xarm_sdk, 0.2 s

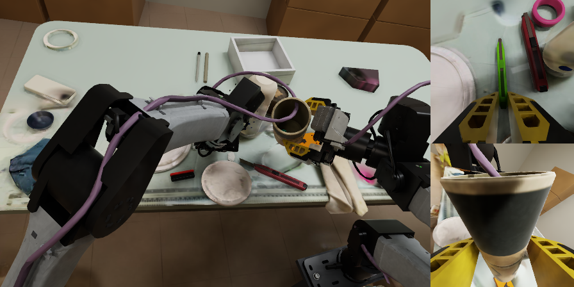R 247 -223 174, 73 63 -26, 64 -51 57, 66. L 353 -102 22, 50 -13 -86, -28 -96 -2, 12. Camera -54 96 604, 54 -28 -80, -28 -95 14
right.set_servo_cartesian([247.3, -223.2, 173.9, 114.3, -51.2, 111.6])
right.set_gripper_position(590)
left.set_servo_cartesian([352.7, -101.8, 22.2, -178.6, -31.0, -17.1])
left.set_gripper_position(109)

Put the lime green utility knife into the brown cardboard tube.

right.set_servo_cartesian([247.3, -223.2, 173.9, 114.3, -51.1, 111.6])
right.set_gripper_position(228)
left.set_servo_cartesian([337.0, -81.5, 124.5, -194.5, -21.9, -3.5])
left.set_gripper_position(0)
